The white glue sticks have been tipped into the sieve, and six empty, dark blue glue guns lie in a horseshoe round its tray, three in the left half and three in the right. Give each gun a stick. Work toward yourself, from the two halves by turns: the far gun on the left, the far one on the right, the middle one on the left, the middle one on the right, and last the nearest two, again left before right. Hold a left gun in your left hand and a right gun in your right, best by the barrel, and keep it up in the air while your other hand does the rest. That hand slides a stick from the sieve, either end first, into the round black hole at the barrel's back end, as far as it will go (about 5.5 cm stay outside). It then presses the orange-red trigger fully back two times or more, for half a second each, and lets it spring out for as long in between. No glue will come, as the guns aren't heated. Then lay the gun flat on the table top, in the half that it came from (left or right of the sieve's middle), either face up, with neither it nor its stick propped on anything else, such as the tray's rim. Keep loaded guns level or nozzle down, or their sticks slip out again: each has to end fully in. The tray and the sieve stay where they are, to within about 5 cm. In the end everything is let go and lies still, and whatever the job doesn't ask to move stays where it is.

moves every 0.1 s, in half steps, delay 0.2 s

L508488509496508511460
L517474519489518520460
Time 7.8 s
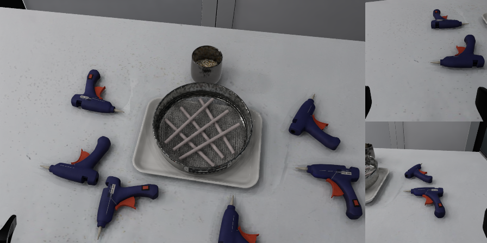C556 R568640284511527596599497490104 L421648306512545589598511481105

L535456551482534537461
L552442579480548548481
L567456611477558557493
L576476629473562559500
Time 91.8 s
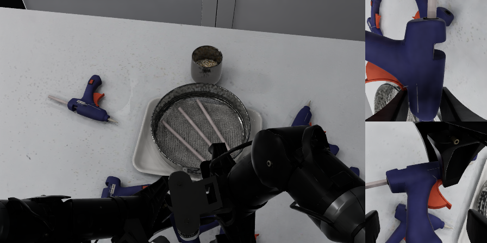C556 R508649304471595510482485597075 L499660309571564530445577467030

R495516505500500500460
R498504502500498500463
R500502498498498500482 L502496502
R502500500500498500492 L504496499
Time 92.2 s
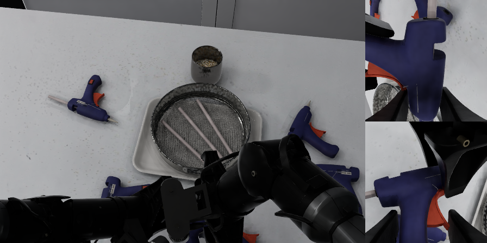C556 R507653305471595510483485597033 L498660309571564530445577467030

R501498504502502500494 L504496499
R501498504502502500494 L502498502498496498490
R501498504502502500495 L502496502
R501498504502502500505 L502496502
R501498504
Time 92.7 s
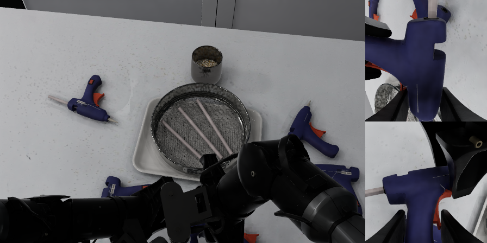C556 R507654304471595508481486597029 L498661309571564530444577469030

R501498504 L502498502
R499498506
R499498506 L502496502
R499498506 L502496502
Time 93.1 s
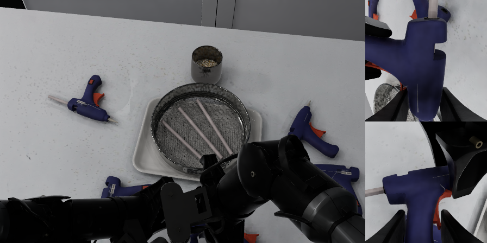C556 R507654304471595508481486597029 L498661309570564530444577468030

R499498506502502502540 L502496502
R499498506502500502540 L502496502
R502498500500498500530
R503500491496494499510 L500502498507508503490
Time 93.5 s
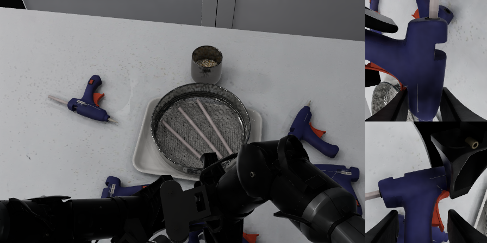C556 R506653306471595512484483597061 L499660310571564531447577463030

R502500489496494499500 L500502498507508503490
R503500491496496499500 L498502498507506503490
R503502491 L498502498505506503490
R501502494
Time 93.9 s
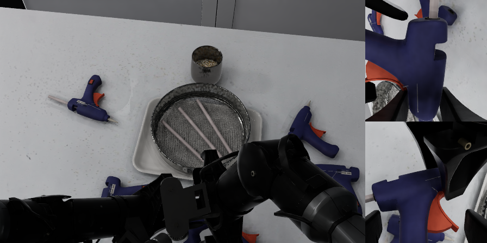C556 R507653306471595511483483597071 L499660309571563531446577465030

hold
hold
hold
hold
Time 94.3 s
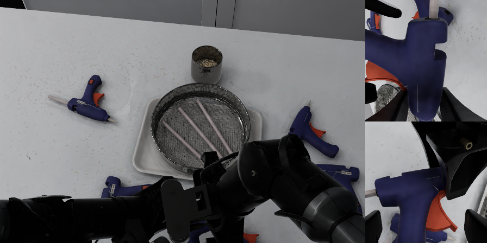C556 R507653306471595510482484597071 L499660309571564530445577468030

hold
hold
R498500500500500500460
R498500500500500500460
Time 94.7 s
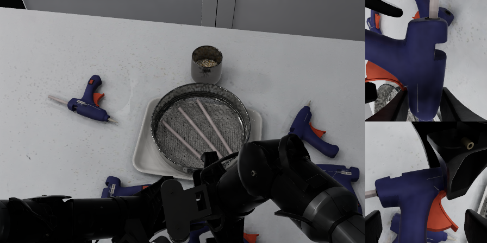C556 R507653306471595510482484597071 L499660309571564530445577467030

R500500500500500500466
R500502500500500500486
R498500502502500502493
R499500504502502502494
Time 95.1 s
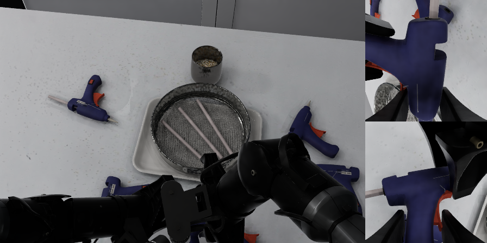C556 R507653305471595508481486597030 L498660309571564530444577468030

R499500504502502502494
R499500504502502502504
R499500504
hold
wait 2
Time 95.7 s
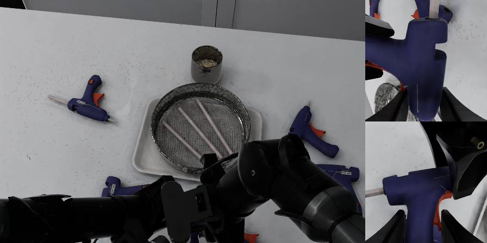C556 R507654305471595508481486597030 L498660309571564530444577468030

hold
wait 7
R500498502500500500540
R500498502500500500540
R501500496498498498534
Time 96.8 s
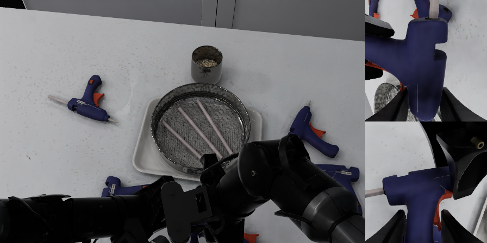C556 R507654306470595510482484597041 L498660309571564530446576465030

R502502488495496497514 L500500500509506503490
R502502486495496497500 L498502500509506505490
R502502488495496497500 L498502500507506503490
R502500489496496499500
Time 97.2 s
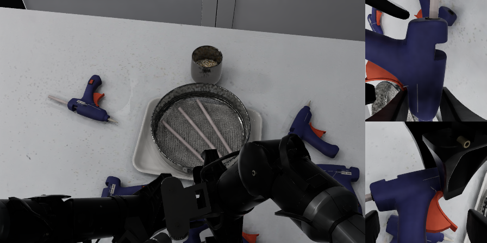C556 R507653307470595512484482597075 L499660309571563531447577465030

R501500492
hold
hold
R506474499 L487512510494488511490
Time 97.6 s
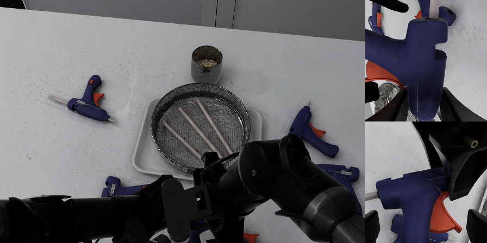C556 R507654305471595510483485597075 L499660309571563530446577467030

R512450496 L475520522487474522490
R540430508501502494500 L445526550479446534490
R566422521502508486500 L424522567474424541490
R598468553504516473476 L399510576472406539490
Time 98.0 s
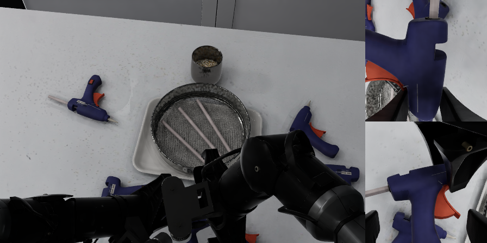C556 R508647305471595510481484597075 L495663312561571534442570458030

R618514576504522463476 L381502576471396535490
R632554586499520460487 L365498569468394530490
R638574587495516458500 L354500563463392524490
R639580578490510463500 L347508554456392517490
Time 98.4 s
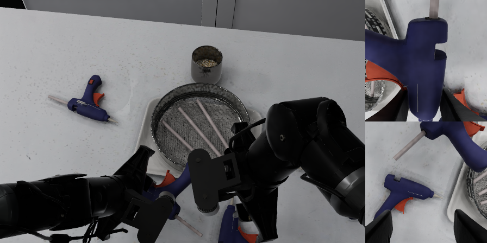C556 R525645315488598513486486598052 L480663324524586546461551423030

R638580574485506468500 L342514548452394514490
R637568581486514478500 L341522543445398509490
R638556585489522486500 L342528538442402504490
R624542575494528491500 L389556525456432501490
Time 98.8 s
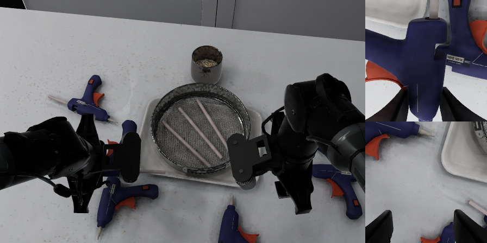C556 R547658328507600506491495599052 L455664336493595529512530405030

R612534563497528494500 L433580511471460499490
R582526541497524496500 L476576502484484499490
R561520526500518498500 L494560501491494497490
R535514513498512498500 L497534496496496499523
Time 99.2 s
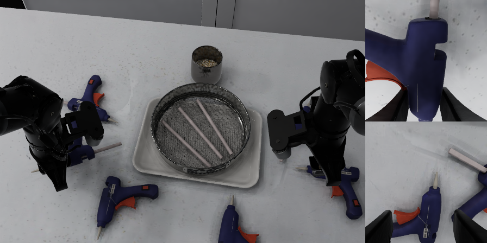C556 R565663340511599503505496600052 L440674340487599508540512409030

R517508503498506498500 L497518494496498501523
R510506500 L497510492496498501519
R508506497 L496508490494498501500
R508506497 L494508491494498501500
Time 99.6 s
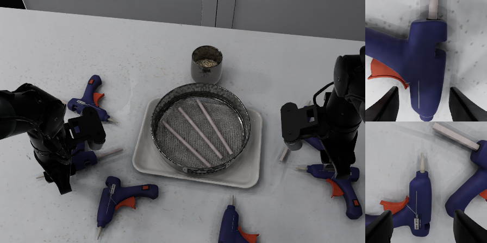C556 R568664342511599503509496600052 L441677341488599508540512409052

R508508497 L494508489494498501500
R506506497 L496508490494498501500
R506504497 L496506490
R504502497 L497504492
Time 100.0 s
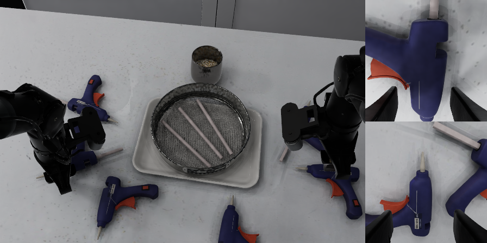C556 R569665342512599502510496599052 L441678341488599508540512409052

L497502496
L497500496
hold
hold
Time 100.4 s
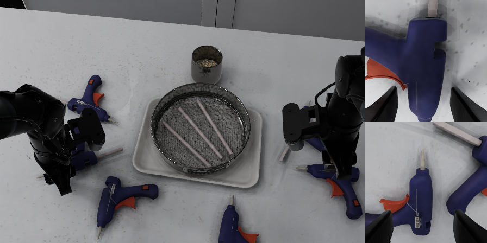C556 R569665342512599502510497599052 L440678341488599506541511409052

hold
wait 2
R500528498 L502474498
R500556498502502500500 L503446495
R498580502 L534418511504518499468
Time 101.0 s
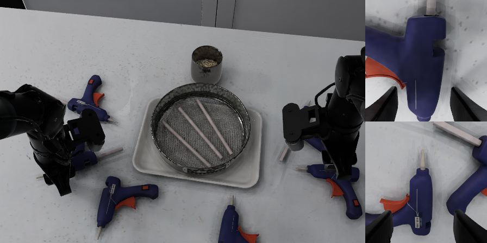C556 R569665341512599501510497599052 L440678340488599505541510409052

R498592511 L568400529510536496468
R496572513 L614416550515564495482
R494552513 L643438557519584495500
R494526511 L660450559524596498500
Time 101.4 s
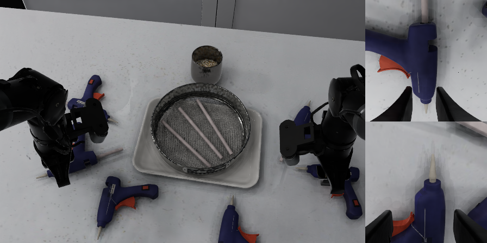C556 R570679340512599500512498599052 L447666342489599509527512404021

R493510509 L663452556525598502500
R493506507504498499460 L665448554529598505500
R493506505502498500460 L663446552532598507500
R493506507502498500462 L642470548526590512500
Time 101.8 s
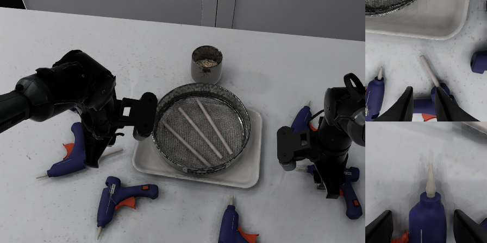C556 R570682340512599501512498599038 L473659350499597523475522406021

R493506505502498500470 L621496543519580515500
R493504505502498500470 L582516533512558514500
R495504505502498500470 L555520525506542511500
R495484505 L529510517505524505500
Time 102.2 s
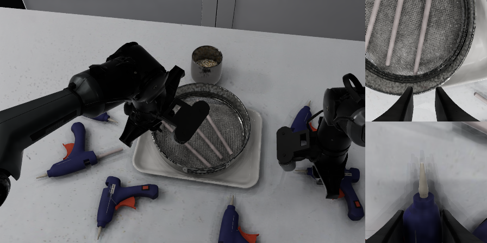C556 R570682340513599501512497599030 L493659356506595531435528429021

R495462505 L518496511504512501500
R494424503 L511490506504504499500
R494386503506498501490 L511486504
R496382503508498501490 L511488504
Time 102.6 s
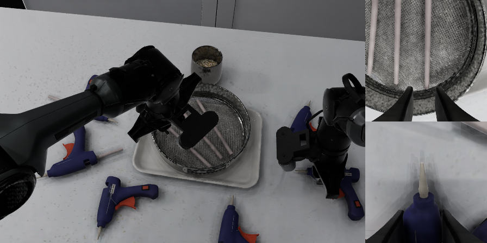C556 R570680340513599500512498599030 L495661358506595531428525436021

R498398500508500501490 L509488505
R502436500 L509492503
R502460502 L506494501
R503474504 L504496501
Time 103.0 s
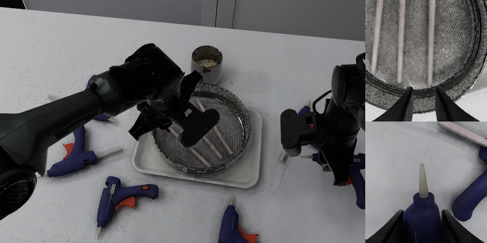C556 R569666340513599503512495599030 L496660358507595531428526436021

R501476504
R501478506
R501478506
R501480504
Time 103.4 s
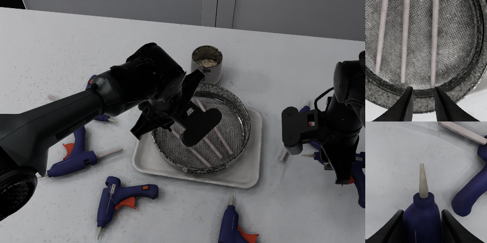C556 R569665340513599503512496599030 L497660358507594532428527437021

R502486502
R500494500
hold
hold
